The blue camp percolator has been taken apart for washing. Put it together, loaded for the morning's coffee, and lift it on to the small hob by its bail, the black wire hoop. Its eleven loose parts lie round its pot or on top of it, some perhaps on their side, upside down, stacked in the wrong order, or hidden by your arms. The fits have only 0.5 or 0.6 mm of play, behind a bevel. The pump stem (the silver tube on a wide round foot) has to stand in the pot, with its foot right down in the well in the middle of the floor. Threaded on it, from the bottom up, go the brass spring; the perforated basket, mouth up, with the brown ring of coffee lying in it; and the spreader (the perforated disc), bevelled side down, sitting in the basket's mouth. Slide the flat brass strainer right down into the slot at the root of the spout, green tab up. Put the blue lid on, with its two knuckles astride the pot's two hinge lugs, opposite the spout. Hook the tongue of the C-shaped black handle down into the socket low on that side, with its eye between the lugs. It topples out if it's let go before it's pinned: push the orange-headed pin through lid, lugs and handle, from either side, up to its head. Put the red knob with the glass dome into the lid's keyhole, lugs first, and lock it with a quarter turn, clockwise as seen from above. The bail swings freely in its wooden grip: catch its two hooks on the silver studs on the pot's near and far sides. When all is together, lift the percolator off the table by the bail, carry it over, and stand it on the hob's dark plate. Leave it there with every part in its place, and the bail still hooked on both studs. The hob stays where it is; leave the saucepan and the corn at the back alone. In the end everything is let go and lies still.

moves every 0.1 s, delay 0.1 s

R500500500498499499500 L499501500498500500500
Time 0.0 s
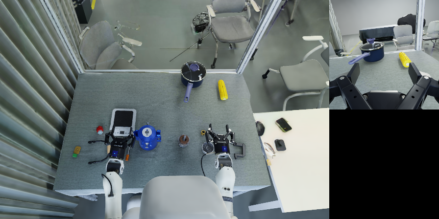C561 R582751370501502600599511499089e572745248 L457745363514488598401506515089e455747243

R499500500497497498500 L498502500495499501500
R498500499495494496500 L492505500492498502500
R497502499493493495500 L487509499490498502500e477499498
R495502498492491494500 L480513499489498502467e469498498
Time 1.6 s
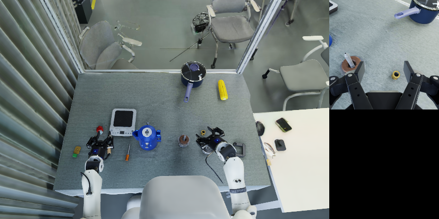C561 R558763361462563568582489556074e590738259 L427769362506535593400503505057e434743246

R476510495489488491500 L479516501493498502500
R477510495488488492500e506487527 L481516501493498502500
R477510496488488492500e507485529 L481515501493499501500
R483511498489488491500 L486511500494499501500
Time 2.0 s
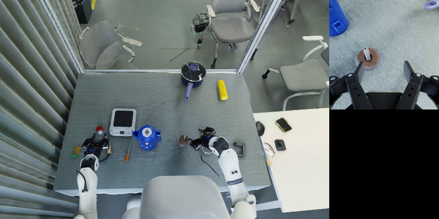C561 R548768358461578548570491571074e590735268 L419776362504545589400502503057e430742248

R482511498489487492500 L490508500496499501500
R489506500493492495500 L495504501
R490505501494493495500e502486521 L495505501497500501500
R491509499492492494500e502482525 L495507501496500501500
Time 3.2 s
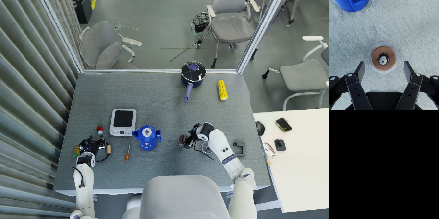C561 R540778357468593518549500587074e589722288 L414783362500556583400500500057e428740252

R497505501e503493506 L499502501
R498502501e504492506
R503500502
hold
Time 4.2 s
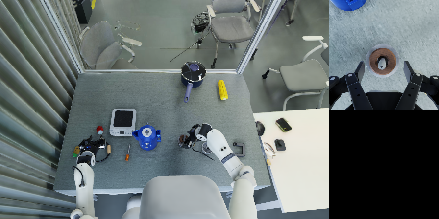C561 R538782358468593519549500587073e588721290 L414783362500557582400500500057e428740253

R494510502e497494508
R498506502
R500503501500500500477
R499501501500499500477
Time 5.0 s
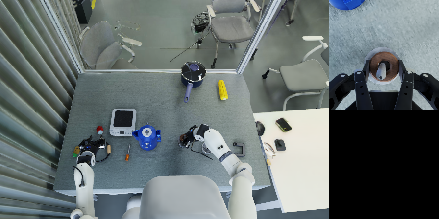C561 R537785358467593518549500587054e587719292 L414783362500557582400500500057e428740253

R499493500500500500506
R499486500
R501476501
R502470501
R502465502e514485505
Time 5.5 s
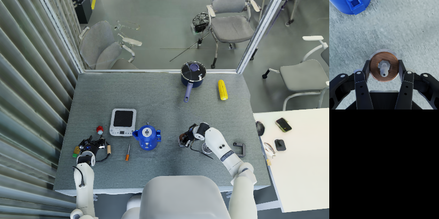C561 R536777358467593517549501587054e589717292 L414783362500557582400500500057e428740253

R502463502e514483506
R507464501
R508465500
R520483497
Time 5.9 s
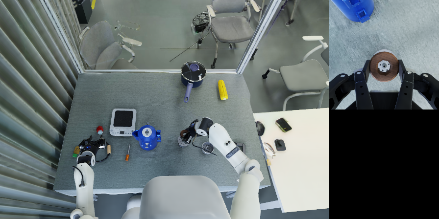C561 R537763357467593517548501587054e595713293 L414783362500557582400500500057e428740253

R531501494
R533511491
R531515490
R530519490
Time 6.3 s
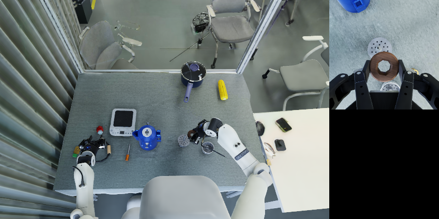C561 R548765355467593518548500588054e602711289 L414783362500557582400500500057e428740253

R533523490
R523515494e513494493
R522516494e512492494
R525519494
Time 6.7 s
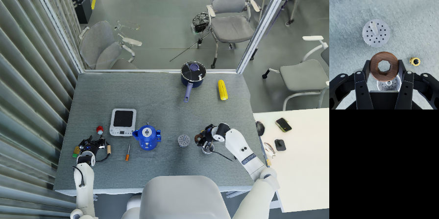C561 R557772353466592518548500588054e607711284 L414783362500557582400500500057e428740253

R529523492
R518516493
R514514495
R513514496e506493500
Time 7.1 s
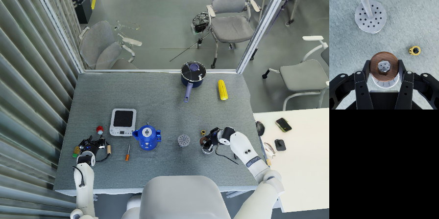C561 R566779351467592518548500587054e610710282 L414783362500557582400500500057e428740253

R515515494e506492500
R514509497
R510507499
R507508498
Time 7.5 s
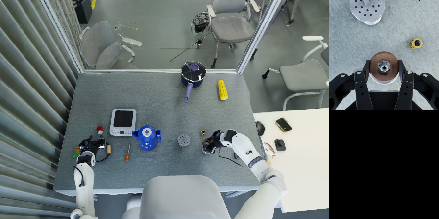C561 R569782350467593518549500587054e611709282 L414783362500557582400500500057e428740253

R505509497
R504508497e502493504
R503508498e502492505
R507505501
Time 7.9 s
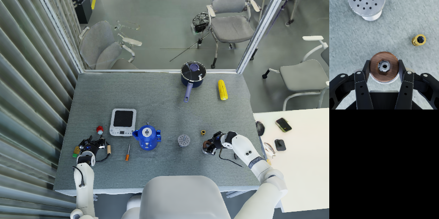C561 R571786349467593518548501587054e611708282 L414783362500557582400500500057e428740253

R504503500
R502502499
R501501499
hold
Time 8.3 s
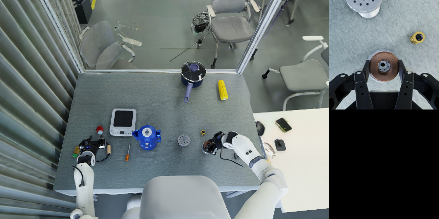C561 R571786349467593518549500587054e611708283 L414783362500557582400500500057e428740253

hold
R501504498
R502507498
R501506498
R499506498499500499500
R499507499e499495505
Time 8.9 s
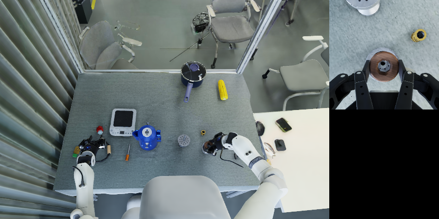C561 R572789348468593518549500587054e611708283 L414783362500557582400500500057e428740253

R500507499e499494506
R501503502
R501501502
hold
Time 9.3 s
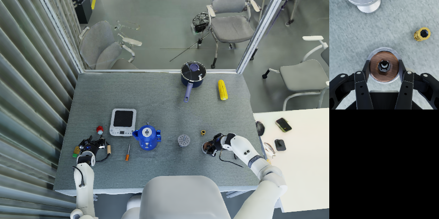C561 R572791348468593518549500587054e610707284 L414783362500557582400500500057e428740253

hold
hold
R500501500500500500514
R500501500500500500510
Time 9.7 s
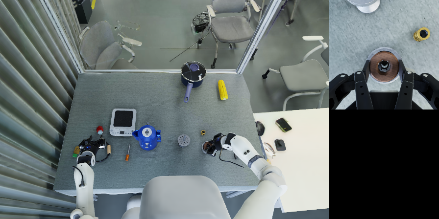C561 R572791348468593518549500587057e610707284 L414783362500557582400500500057e428740253

R500501500500500500506
hold
hold
hold
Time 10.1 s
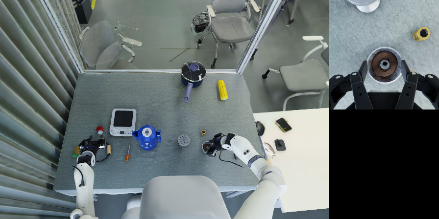C561 R572791348468593518549500587064e611707284 L414783362500557582400500500057e428740253

R502493499
R504487497
R506484498503501503500
R504483500505503506500
R496486498507505509525
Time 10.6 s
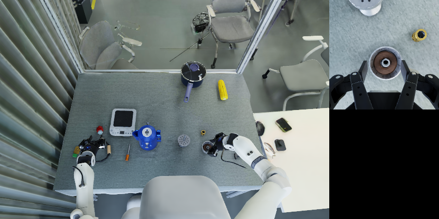C561 R573786348464591521550500587064e614705281 L414783362500557582400500500057e428740253

R487487499509506511525e514495485
R476491499510506513517e508501487
R469494500509506513500
R479498499505504508500
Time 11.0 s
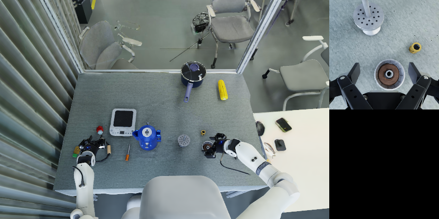C561 R564781348451579537558497581088e617705277 L414783362500557582400500500057e428740253

R477500501505504508500
R469499505508505511500
R470501501506503509500
R475503502506504508500
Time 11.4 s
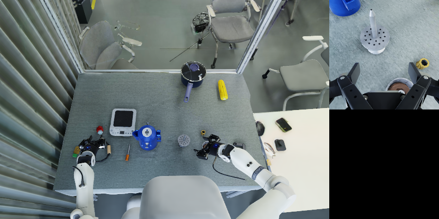C561 R553781349445569546563498578088e615710274 L414783362500557582400500500057e428740253

R477502506507504509500
R478504503505503508500
R487503503503502505500
R490503503503502505500
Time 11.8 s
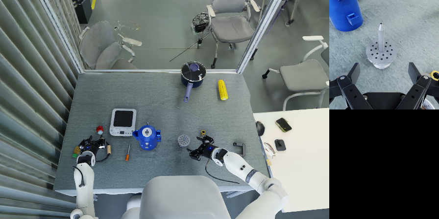C561 R545781351440559554566499575088e612716274 L414783362500557582400500500057e428740253

R491503505504503505500
R491504504504503505500
R494503503502502504500
R496503503
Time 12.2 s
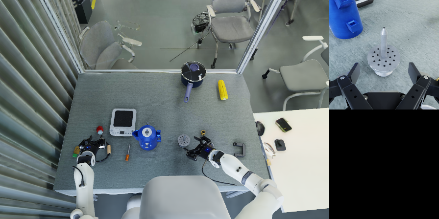C561 R542782353439552559569500572088e609719274 L414783362500557582400500500057e428740253

R496503505
R495503505
R495502506
R495501505501500501500
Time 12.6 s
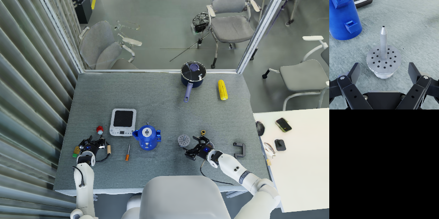C561 R541784355439552559569500572088e607720274 L414783362500557582400500500057e428740253

R497499503
hold
hold
hold
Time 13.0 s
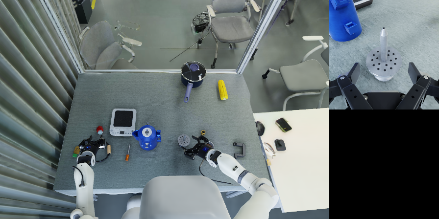C561 R540784355438551560570500572088e605721275 L414783362500557582400500500057e428740253

R497502504
R494504507
R490506509
R490506510
R491505508
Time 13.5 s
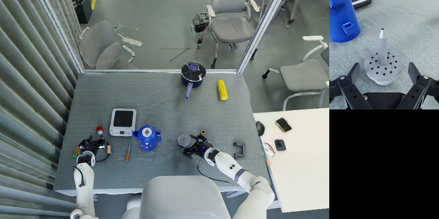C561 R537787358438551560570500572088e602722277 L414783362500557582400500500057e428740253

R494503506
R497501503500500500481
R499500502501500500481
R499500501500500500486
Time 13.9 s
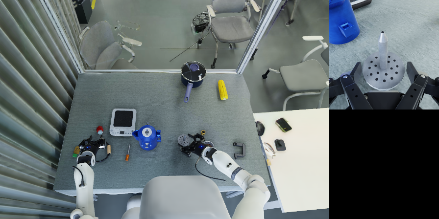C561 R536787360438551560569500572073e600723279 L414783362500557582400500500057e428740253

hold
hold
hold
R500493500500500500506
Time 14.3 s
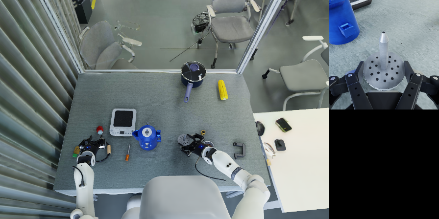C561 R536787360438551560569500572073e600723279 L414783362500557582400500500057e428740253

R500485500
R502475501
R502470502
R502466502
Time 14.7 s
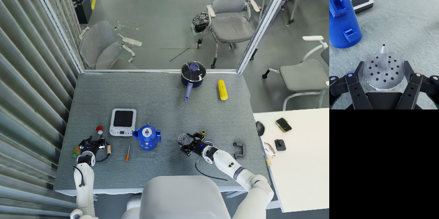C561 R535780359438552559569501572073e604720278 L414783362500557582400500500057e428740253

R502463502
R503462503
R502462503
R501460502
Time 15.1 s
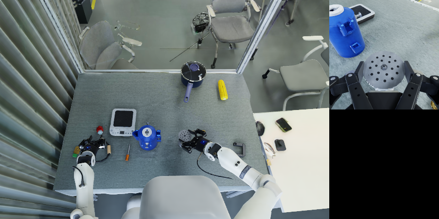C561 R535766359438552559569501572073e609715277 L414783362500557582400500500057e428740253

R500458501e511490497
R490470492e505498495
R479483483
R481495483
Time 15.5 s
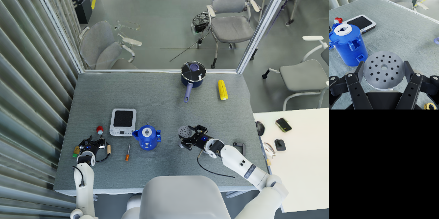C561 R531754356439551560570500571073e612713277 L414783362500557582400500500057e428740253

R484510487
R484524488
R481530484
R488518490
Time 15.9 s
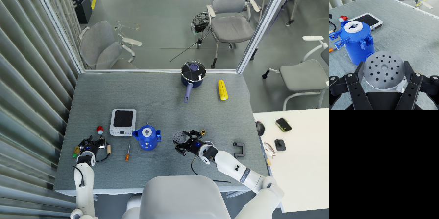C561 R525761351438551560569500572073e609717276 L414783362500557582400500500057e428740253

R490521492
R489527492
R486535487
R491521492
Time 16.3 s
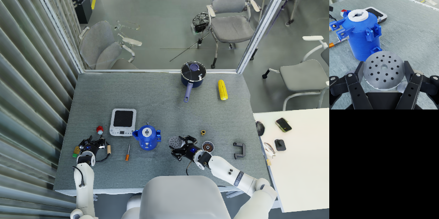C561 R520771348438551560569500572073e604722274 L414783362500557582400500500057e428740253

R493522494
R493528495
R491534491
R492531493e483516492
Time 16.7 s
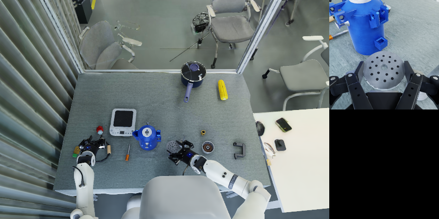C561 R518781346438551560570500572073e599727273 L414783362500557582400500500057e428740253

R494527495e484514493
R496522496
R498512498
R498510498
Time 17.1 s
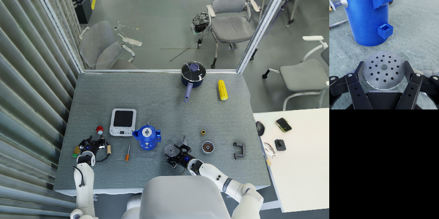C561 R516790344438551560570500572073e594731271 L414783362500557582400500500057e428740253

R499511499
R499511499
R499507499
R499505499
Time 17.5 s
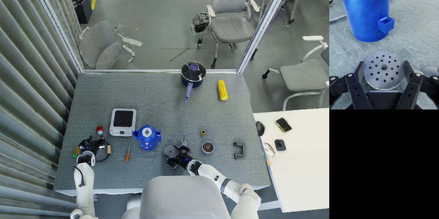C561 R516794344438551560570500572073e592732271 L414783362500557582400500500057e428740253

R499506499
R499507499
R499507499
R499507499
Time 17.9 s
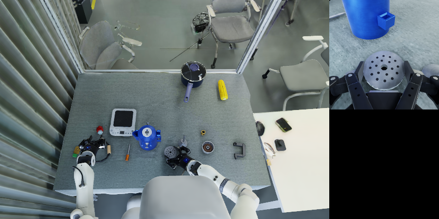C561 R516796344438551560570500572073e591733271 L414783362500557582400500500057e428740253

R499504499
hold
hold
hold
